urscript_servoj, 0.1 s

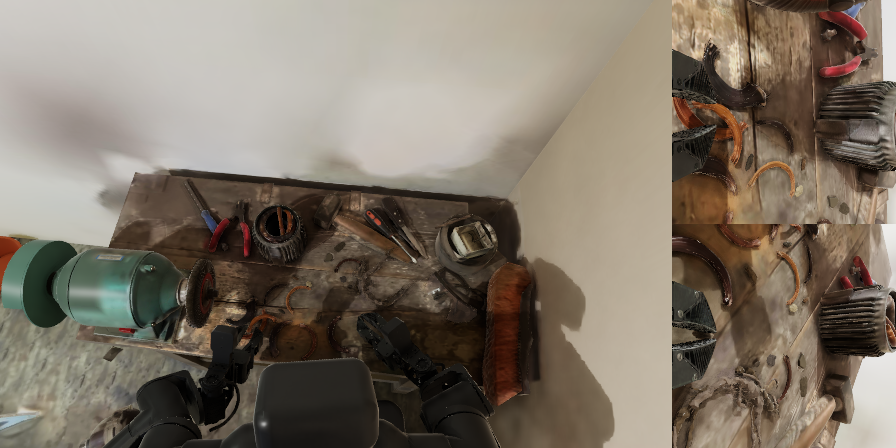R joints 38 -25 7 -150 -6 47 16, 309 -107 36, 64 48 -59, 60 -80 -1, 6. L joints 40 54 -5 -153 62 36 48, 291 181 39, 69 -14 -71, -20 -98 1, 21. Camera 62 -35 1154, 42 -1 -91, -3 -100 0
servoj([0.6682, -0.4447, 0.1139, -2.6107, -0.0962, 0.8202, 0.2719]) # right
rq_move(238) # right
servoj([0.6933, 0.9377, -0.0872, -2.6617, 1.0869, 0.6270, 0.8330]) # left
rq_move(198) # left

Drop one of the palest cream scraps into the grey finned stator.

servoj([0.3810, -0.4336, 0.2167, -2.6260, -0.1218, 1.0589, 0.3107]) # right
rq_move(255) # right
servoj([0.3587, 0.8755, -0.2174, -2.6275, 1.2329, 0.8208, 0.8960]) # left
rq_move(190) # left
